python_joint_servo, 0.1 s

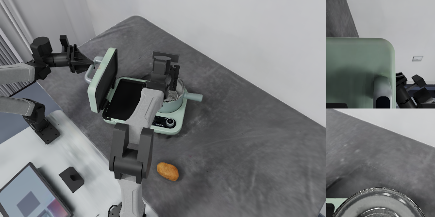R joints 31 109 88 -10 0 1, 465 -24 179, 74 43 -52, 50 -86 -1, 49. L joints 20 60 22 30 57 -82, 287 228 231, 79 -61 -7, 4 -7 100, 20. Camera -10 -447 918, 41 38 -83, 68 -73 0
right.servo_j([0.537, 1.899, 1.531, -0.176, 0.005, 0.015])
right.gripper.move(0.049)
left.servo_j([0.342, 1.053, 0.385, 0.531, 1.001, -1.423])
left.gripper.move(0.020)

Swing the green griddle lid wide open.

right.servo_j([0.537, 1.899, 1.532, -0.176, 0.005, 0.015])
right.gripper.move(0.050)
left.servo_j([0.440, 1.119, 0.271, 0.846, 1.069, -1.582])
left.gripper.move(0.000)
